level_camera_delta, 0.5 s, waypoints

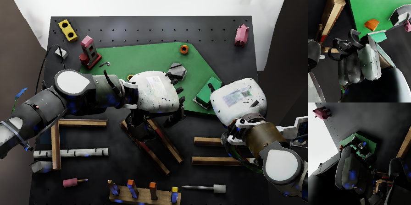R 123 802 272, -52 85 -4, 19 7 -98, 28, tips 40 97 66, 43 43 72, 23 74 2, 36 73 -13, 47 71 -29. L -11 825 270, 32 77 -56, 81 9 58, 23, tips 35 -96 76, 32 -45 78, 25 -73 17, 41 -70 5, 56 -67 -8. Camera 854, -3 93 37, 100 3 0

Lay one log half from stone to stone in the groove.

R516523473482529536497i500499500 L500501500500500500506t500500500i500499500
